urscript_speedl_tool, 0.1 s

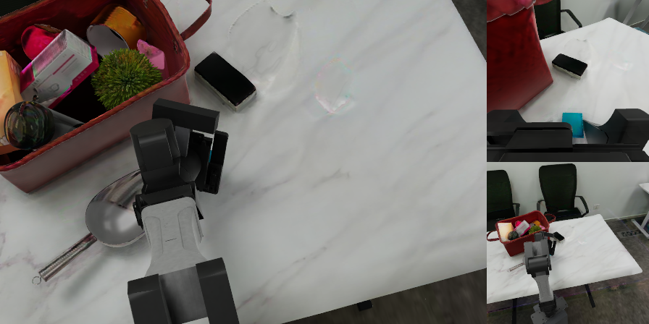R -81 931 380, 19 65 73, 97 0 -25, 63. Camera 959, 0 93 38, 100 0 0

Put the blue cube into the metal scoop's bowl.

speedl(in_tool([-0.005, -0.001, 0.005, -0.02, -0.03, 0.00]), a=5)
rq_move(177)
